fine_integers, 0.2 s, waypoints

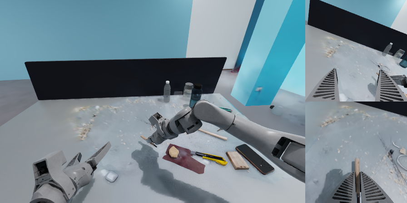R 377 43 58, 43 45 -78, 72 -69 0, 12. L 211 257 188, 93 0 -37, 12 -94 32, 119. Base. Camera -119 25 607, 86 -1 -51, -2 -100 -1
37712,4317,5780,-25266,-10738,-8824,1203,21131,25738,18840,24078,4233,16364,11879,0,0,0

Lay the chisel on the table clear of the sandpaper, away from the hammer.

37316,6184,4940,-24905,-11197,-8719,0,21125,25738,18825,24082,4235,16358,11865,-44,-26,7
